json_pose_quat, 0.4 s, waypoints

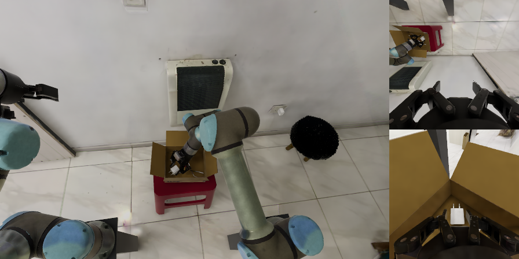R 363 65 505, -33 45 -83, 80 60 0, 56. L 370 456 1121, 47 3 -88, -8 100 -1, 88. Camera -22 49 1617, 50 -8 -86, -3 -100 8
{"right": {"position": [0.363, 0.065, 0.505], "rotation": [0.262, -0.429, -0.855, -0.131], "gripper": 0.056}, "left": {"position": [0.370, 0.456, 1.121], "rotation": [0.243, -0.040, 0.969, 0.005], "gripper": 0.088}}

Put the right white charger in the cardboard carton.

{"right": {"position": [0.377, 0.035, 0.651], "rotation": [0.235, -0.446, -0.852, -0.143]}}
